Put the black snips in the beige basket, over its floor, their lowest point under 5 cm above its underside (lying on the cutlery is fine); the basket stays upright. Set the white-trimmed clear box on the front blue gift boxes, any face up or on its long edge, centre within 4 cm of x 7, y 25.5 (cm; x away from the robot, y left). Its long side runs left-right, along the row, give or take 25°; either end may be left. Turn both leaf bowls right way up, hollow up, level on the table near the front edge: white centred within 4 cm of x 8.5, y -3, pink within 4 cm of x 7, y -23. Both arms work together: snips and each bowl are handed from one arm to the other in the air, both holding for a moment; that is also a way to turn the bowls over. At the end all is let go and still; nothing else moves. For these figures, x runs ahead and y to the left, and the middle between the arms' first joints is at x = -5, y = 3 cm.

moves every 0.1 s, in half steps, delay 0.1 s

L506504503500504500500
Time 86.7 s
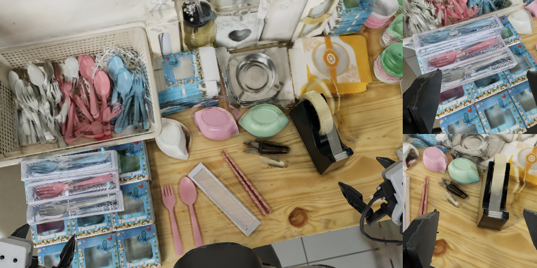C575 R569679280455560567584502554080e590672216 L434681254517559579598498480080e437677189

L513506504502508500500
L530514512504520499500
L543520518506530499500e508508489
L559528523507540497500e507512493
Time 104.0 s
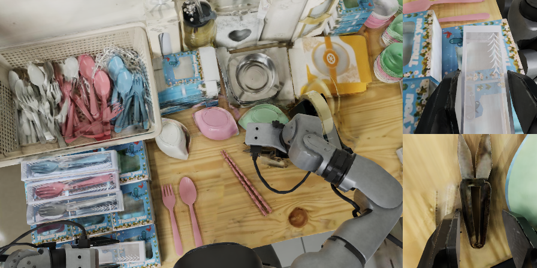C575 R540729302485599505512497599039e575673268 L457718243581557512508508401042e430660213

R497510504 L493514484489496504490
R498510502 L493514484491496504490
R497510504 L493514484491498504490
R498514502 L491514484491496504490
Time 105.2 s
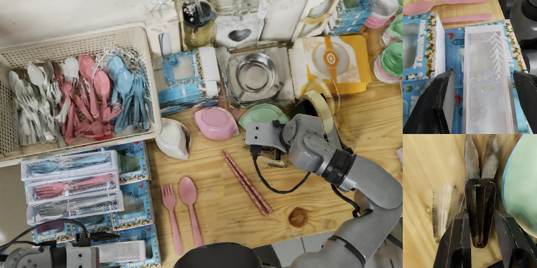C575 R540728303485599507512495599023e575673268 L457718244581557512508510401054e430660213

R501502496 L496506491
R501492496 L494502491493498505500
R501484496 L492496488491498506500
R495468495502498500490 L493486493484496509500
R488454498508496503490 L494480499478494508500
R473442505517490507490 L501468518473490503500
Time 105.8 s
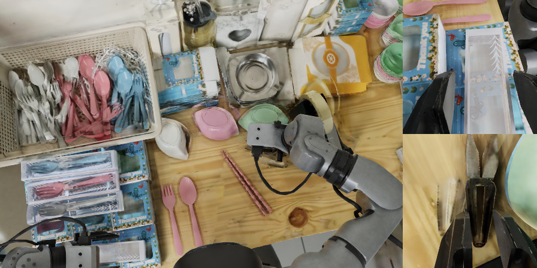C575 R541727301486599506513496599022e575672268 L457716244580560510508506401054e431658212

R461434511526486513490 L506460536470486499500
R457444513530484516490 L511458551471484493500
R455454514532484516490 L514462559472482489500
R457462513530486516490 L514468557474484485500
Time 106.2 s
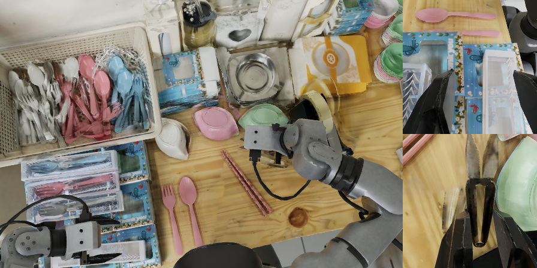C575 R536720301480597515507486599021e577669266 L460708252580559507514492401054e431656211

R459464515530486516490 L514470559477484484500
R461466515532486516490 L515470564477482482500
R458464517532484516490 L514468572479480482500
R467468514524488512490 L506478548484486489500
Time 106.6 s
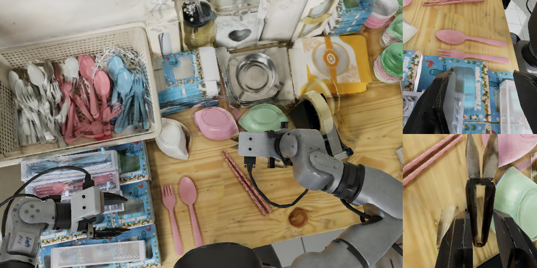C575 R531717302471592526501473596021e578671265 L464702263586551506519478404054e429660217

R467468516526488513490 L508480548483484491478
R461468515530486514490 L516478556481482493478
R457466515532484516490 L521476563479482490488
R454462518536482517490 L525480561476480496500
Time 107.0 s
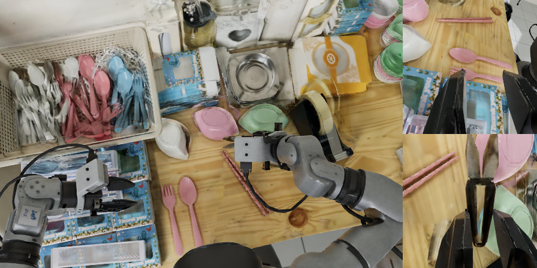C575 R526715302463586534497462593021e579673264 L468698273589546507524468408034e429664224

R452460518539482519490 L531484565473478501500
R456462517536484517490 L527488552475480502500
R452460516536484517490 L532494546472478509500e513512551
R448456517539482519490 L542496548471478515500e519510562
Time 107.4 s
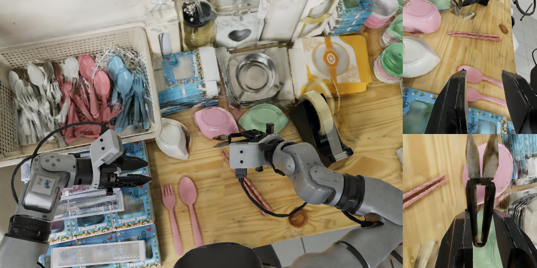C575 R520712304453576544494448585021e580675262 L475695283588547510533456417033e430665234

R457462513534484516490 L536494539477484512500
R462466509530484514490 L526494535479482515500
R462468509528486513490 L525496533479482513500
R462470507528486513490 L531496530479486513500
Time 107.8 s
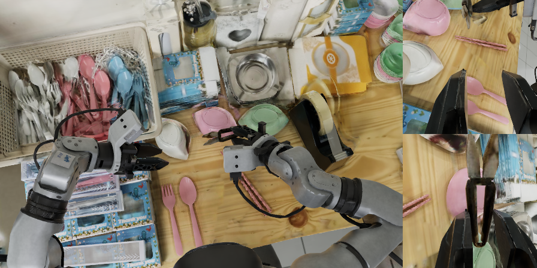C575 R514709305443565551493434575021e580678261 L483695290582556510544448426033e434666244

R472474507523490510490 L516500523484488507500
R476474508521490508490 L511502518487488506500
R479474506519492507490 L509502516489490506500
R479476504517492507490 L514498515491492506500
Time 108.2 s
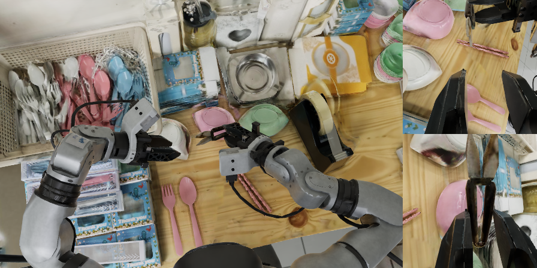C575 R510707306437557554493427568021e580679261 L487694293579561509550445433033e438665250

R481478505515494507490 L510498514491492504500
R483478505513494506490 L506498513491492504500
R483480503513494506490 L506498511493494503500
R483478503513494506490 L506498511493494503500
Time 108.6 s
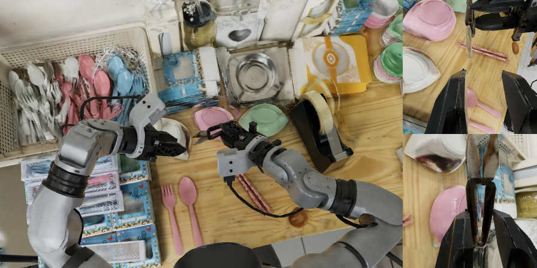C575 R508706307435552555493424564021e579680261 L490694295576564508554444438033e441664254

R483478503513494506490 L508500512493494503500
R487480504511496504490 L504498509495496503500
R489482502509496504490 L499498506
R490482500508496503490 L497500504
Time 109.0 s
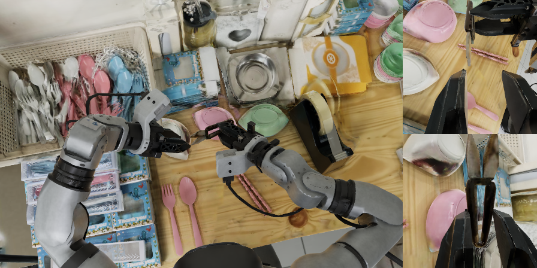C575 R507706307433550555493422562021e579681261 L491694297575566508556443440033e444663256

R489482502508496503490
R491482503508498503490
R491480503508498503490
R492480501508498503490
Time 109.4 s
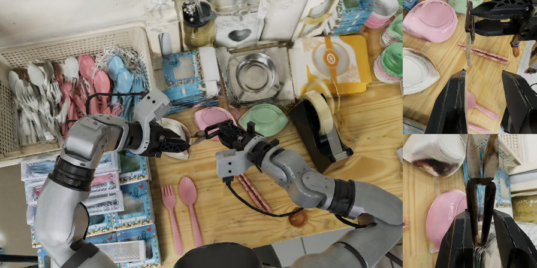C575 R507706307433549555493422562021e579681261 L491694297575566508556443441033e444663256

R492482501506498501490
R492480501506496503490
R492480501508496503490
R490480500508496503490
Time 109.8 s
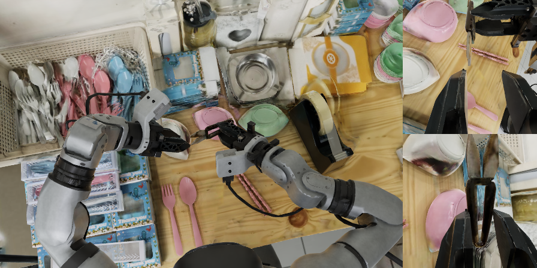C575 R507706307433550555493422562021e579681261 L491694297575566508557442441033e444663256

R493480503508498501490
R493480503508498501490
R491480503508498503490
R491480503508498503490
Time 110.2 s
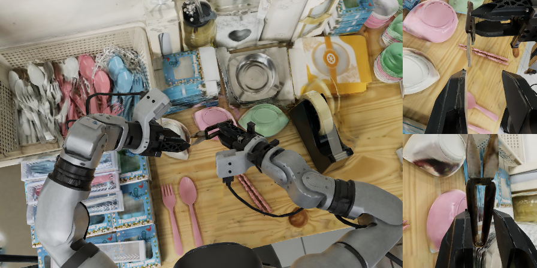C575 R507706307433550555493422562021e579681261 L491694297575566508557443441033e444663256

R491478503508498503490
R491478503508498503490 L504504503
R491480503508496503490 L505508505
R490478500508496503490 L512518510500500498500
R489478502508496503490 L516528515
R493480503508498501490 L521534516498498498500
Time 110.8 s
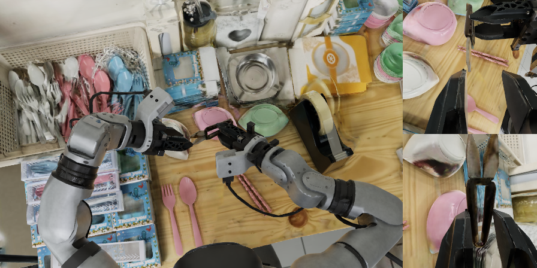C575 R507706307433550555493422562021e579681261 L493696298576565507556442440033e445664257

R491480503508498501490 L521534516498498498500
R491478503508498503490 L520530514497498495500
R484472499509494506490 L515522509
R478468496511492508490 L515520507
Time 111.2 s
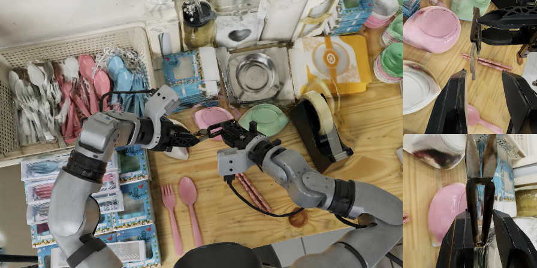C575 R509708308436552557493423563020e579681261 L496700301576564508556441442033e447667259

R475466493511490508490 L516520503
R473464493511488508490 L518520503
R469462490511488508490 L518518499
R467462490512486510490 L520518500
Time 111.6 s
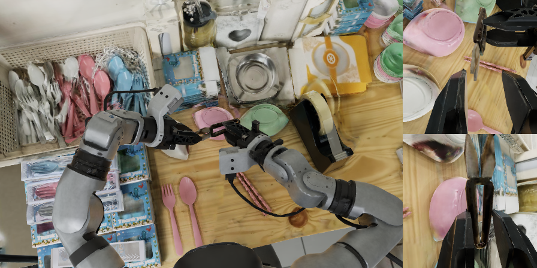C575 R511709309438554557493424564020e579681261 L497702302576564509557441443033e449668260

R465460490512486510490 L521516498
R463456489514484513490 L523516498497504495500
R461456489514484513490 L521512496497504495500
R460456487514484513490 L519508493497504493500
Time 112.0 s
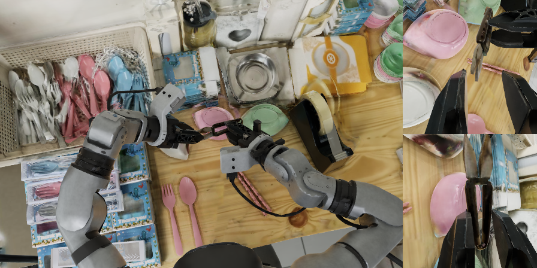C575 R512710309440555558493424565019e580681260 L498704303575565510558441443033e450669261

R458454486514484513490 L518504491499506494500
R458454486514484513490 L518504491499506494500
R458454486514484513490 L518502489497506495500
R457454488514484515490 L518500489497506495500
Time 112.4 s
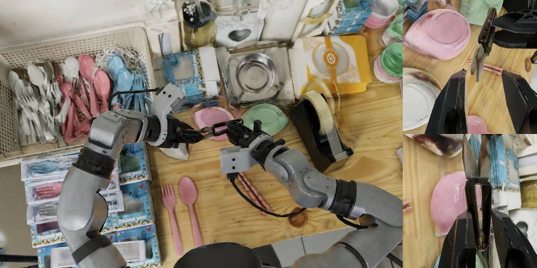C575 R510709308437553557493423564011e580681260 L499705303576564510557441443033e450669261

R484470501509494506500 L507502493
R493478505508498503500 L501502496
R491478503508498503500
R491478503508498503500 L503500496
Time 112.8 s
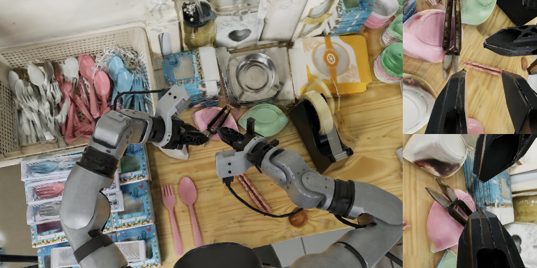C575 R507706307433550555493422562000e579681261 L501705303577564508556440442033e451670261

R491478503508498503500 L503500496
R491478503508496503500
R491478503508496503500
R491482503508498503500
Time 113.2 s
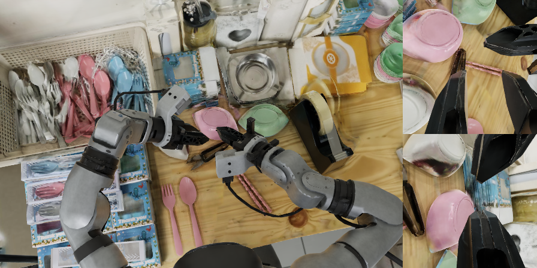C575 R507706307433549555493422562000e579681261 L501705303577564508555440442033e451670261

R495484503506498501500
R495484503506500501500
R495486503
R496486501
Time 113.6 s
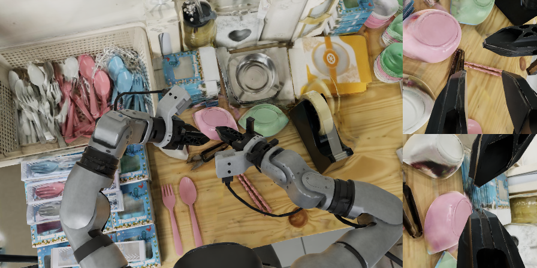C575 R506705307433549555493421561000e579681261 L501705302577563507555439443032e451670261

R494486501
R494486501
R496486501
R494486501506496503500
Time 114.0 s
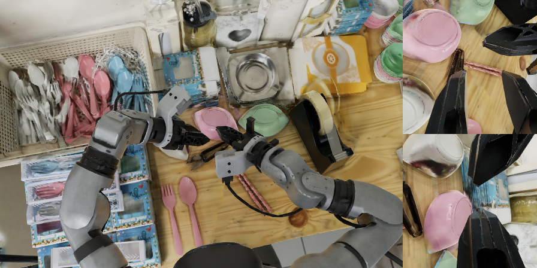C575 R507705307433549556493421561000e579681261 L501705302577563507555439443032e451670261

R494486501506496503500
R495488503
R497488504
R499488504
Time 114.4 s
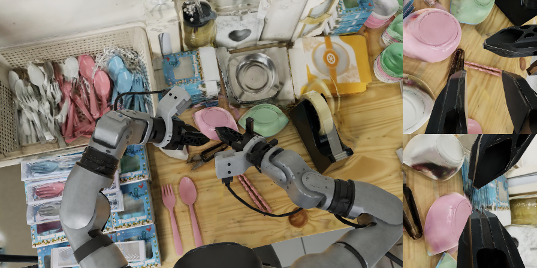C575 R506705307432548555493421561000e579681261 L501705302577563507555439443032e450670261

R497488504
R496490501502500498500 L492494499
R494490499499500496500 L484488499
R488498490492500486540 L466472496
R481508480485498481540 L452460495504502501500
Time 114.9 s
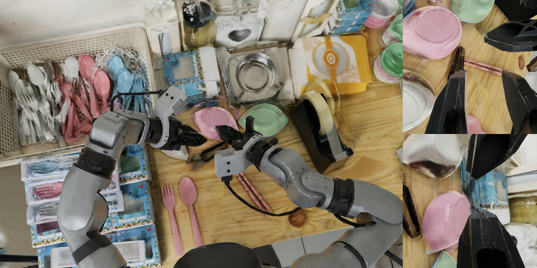C575 R506705307434550555492422562005e578681263 L499704302578562507555438443032e449669261

R480518476480500476529 L438454495
R484522475476500473510 L438452493501504504500
R488522476478502476500 L444458494
R492524478476500473500 L442462496
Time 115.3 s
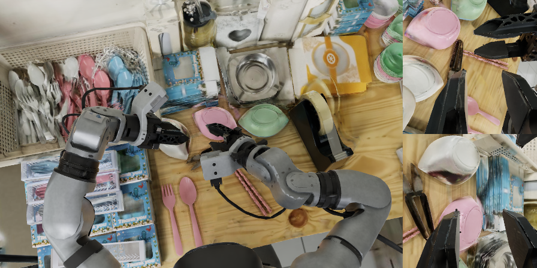C575 R502707303441565548481431570040e571679269 L490695301578562506553439441032e446663258

R494526479475500471500 L444468496
R496518487480500478500 L458476498
R500524490478498476500 L467484500
R499524492474496473500 L473484501
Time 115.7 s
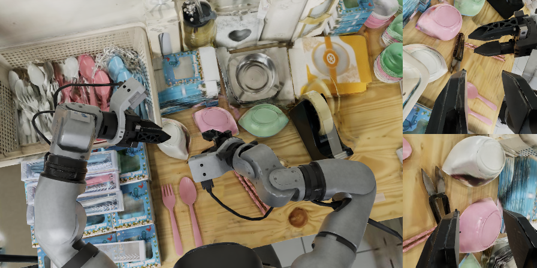C575 R501711300451579538471445578040e564676275 L482689300578562506553439442032e445658256

R501526494469492468500 L481488503
R507528495467492470500 L487496502
R505518497477494480500 L493498503
R504514499481494482500 L495498503
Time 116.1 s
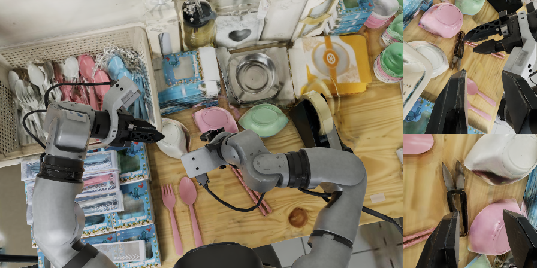C575 R501716299465591521460466585040e559672278 L479687299578562506554439442032e445657256

R500512498482492485500 L497498504
R500510502482492485500 L497498504
R500506502490494490500 L497498504
R500504502490494490500
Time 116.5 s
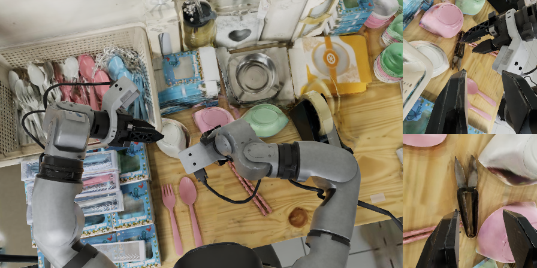C575 R502719298474596509455480587040e555670279 L479687299578562506554439442032e445657256

R500504502488494488500
R497504504488494488500
R499502504490496488500
R499498504495496493500 Le506488501
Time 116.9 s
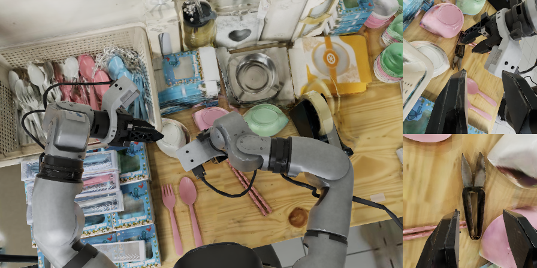C575 R503721298481598500451491587040e552669280 L479687300578563506554439442032e445657256

R497492506 Le504488501
R495490505
R495490505
R493490505
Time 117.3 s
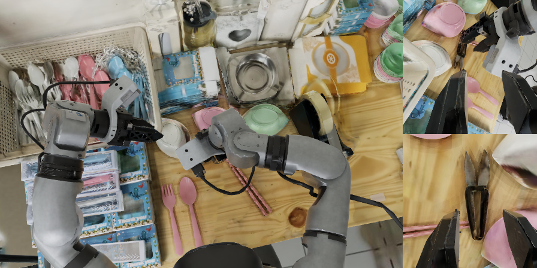C575 R503722298484599497450494587040e551669280 L479687300576564506555440441032e446656255

R493490505
R495488507
R495488507
R495488505
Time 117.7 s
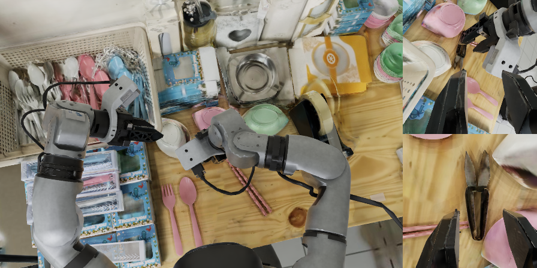C575 R503722297484599497450495587040e551669280 L479687300577564506555440442032e446656255

R495488507
R495488507
R495488507
R495490505
R495494507
R495498507
R497510508
R497516508504500501500
R496512509
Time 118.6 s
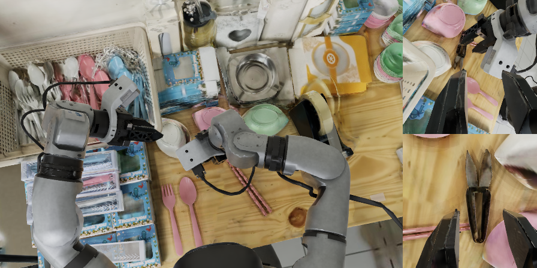C575 R503724297484599496450495587040e551670280 L479687300577564506555440442032e446656255

R494508509
R494506509
R497508508
R496506509
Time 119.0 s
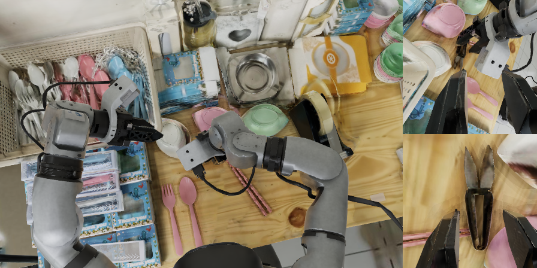C575 R504727298484599497451495587040e551672280 L479687300577564507555440442032e446656255

R495506507
R494506509504500503500
R495502507
R495500505
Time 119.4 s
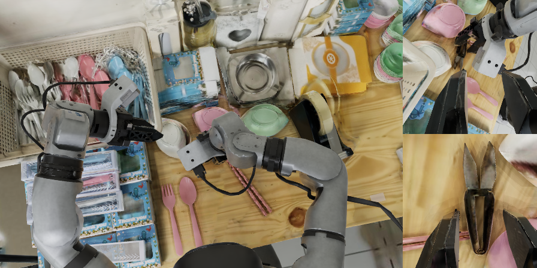C575 R504729298484599497451495587040e551673280 L479687300577564507555440442032e446656255

R495500503
R495500503
R495500503
R495500503
R495500505
R495500505
R495500503
R495500503
R495500503
R497500504
R495500503
R497500506504500501494
R497500506504500501494
R497500504504500501489
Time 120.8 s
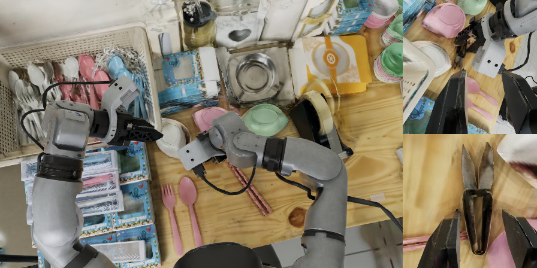C575 R504729298483599497451494587037e551673280 L479687300577564507555440442032e446656255

R497500504504500501489
R497500504504500501489
R499500504502500498489
R497500504502500498489
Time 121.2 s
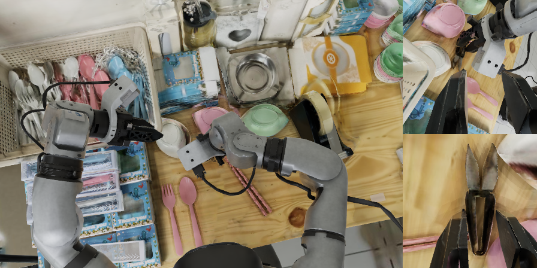C575 R503729298483599498451494587026e551673280 L479687300577564507555440442032e446656255

R499500504502500498494
R497500504502498500494
R497500504502498500494
R497500504502500500504
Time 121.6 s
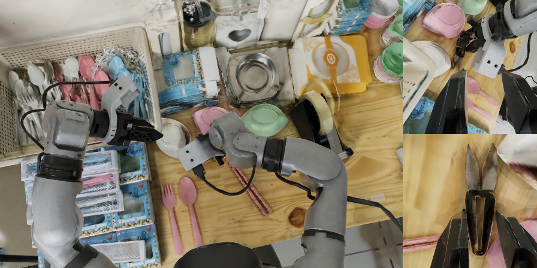C575 R503729299483599498451494587026e551673280 L479687300577564507555440442032e446656255

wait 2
R500490502
R500480500
R500458500504500503500
R498438500505500505500
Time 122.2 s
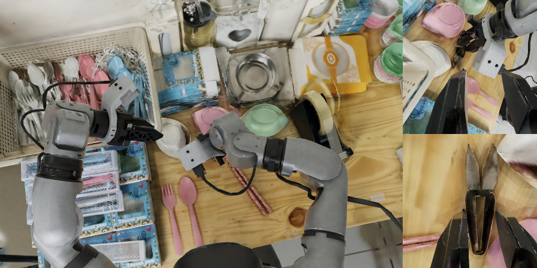C575 R504728299484599498452493587025e551673280 L479687300577564507555440442032e446656255

R489430506511498518500
R484436509515498527500
R480444519522498536500
R478450522525498541500
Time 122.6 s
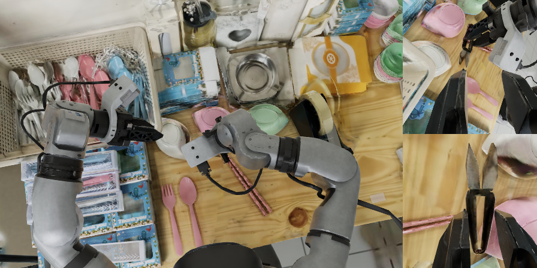C575 R504719300475597505454484587024e556670279 L479687300577564507555440442032e446656255

R475452526527498543500 L504508501496500499506
R473448528528498546500 L508514503492496499506
R473446528529498544500 L515528507485490495500
R477448526527498541500 L521538510479486494500
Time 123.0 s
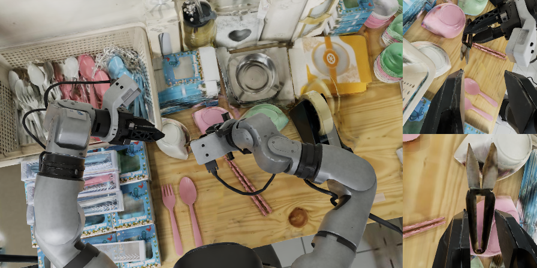C575 R503715304456588516460465585024e564673276 L479688300577564506555439442037e446656256

R478454520521498532500 L519530507483488493500
R483460515518498526500 L515524507487490494500
R483464513515498521500 L513522506487490496500
R488468512513498519500 L513522506489492496500
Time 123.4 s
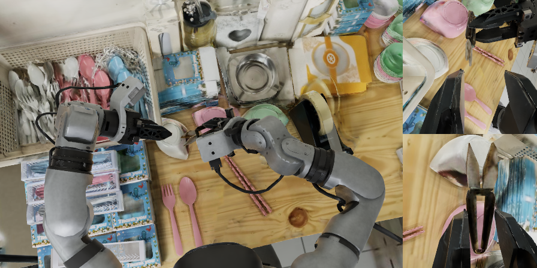C575 R500711307440575526470448580024e568676272 L482694302578562506557432454038e449659259

R490470510511498516500 L509518504491492496500
R494474511510500514500 L508516501491494496500
R494476511510500512500 L510514500492496497500
R492476509510498510500 L510514502492496497500
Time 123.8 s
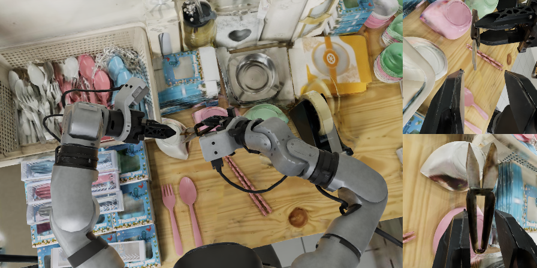C575 R500709308434569529474443578024e570677271 L484696303579561506558429460038e450661260

R494476509510498510500 L508514501492496497500
R494474511508500512500 L508514501492496499500
R494478509507500507500 L506512499492498499500
R495480507507500505500 L504508499
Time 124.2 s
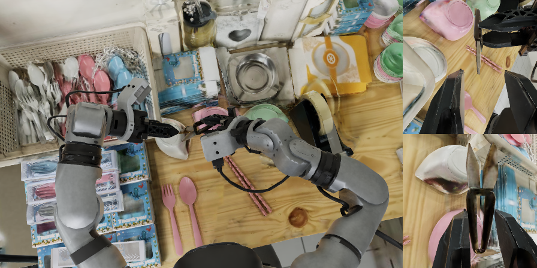C575 R499708309431566530476440577024e571678270 L485698304580560506558428463038e451662261

R495482503506498503500 L500506498
R495482503506498503500 L498508498
R495482503 L499508496
R495482503 L499506496
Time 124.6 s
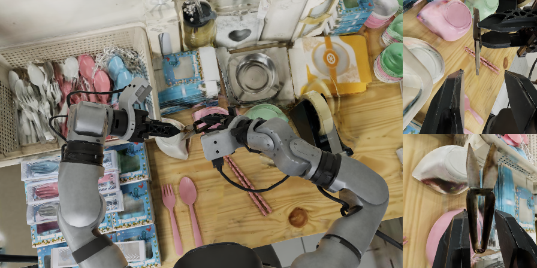C575 R499707309431565531477439576024e571678270 L486698304580559506557426464038e452662262

R495482503 L499506496
R497484504 L498506498
R495484503 L498506498
R495482503 L498506498
R497484504 L498506498
R497484504504500503504 L498506498
R497484504 L498506498
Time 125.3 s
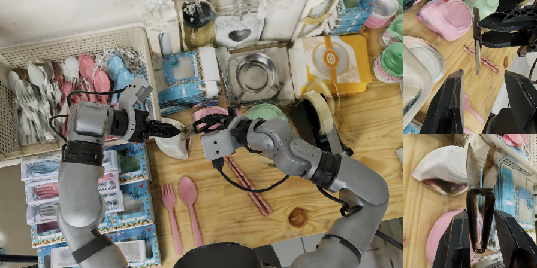C575 R499707309431565531477439576024e571678270 L486698304580559505557426464038e452662262

R497482504 L498504498
R495484503
R495484503
R495484503
R495484503 L504506501
R495484503 L510512502
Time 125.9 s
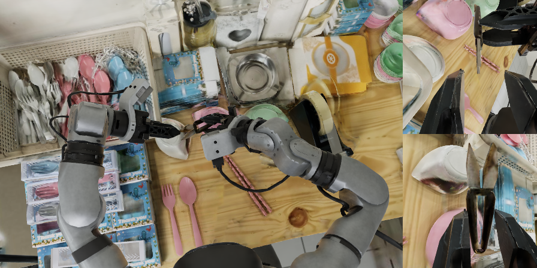C575 R499707309431565531478439576024e571678270 L486699303580560505557426465038e453663262

R496486501 L526518505498504502500
R498490500 L538520505498506500500
R498494500 L531518506
L519516507500500500500
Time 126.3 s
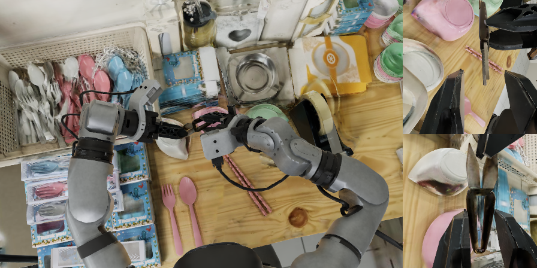C575 R498706310430564532478438575024e571678270 L489702304579562502558427464038e455664264

L525510507
L524510504498504498500
L520508504
L514508502
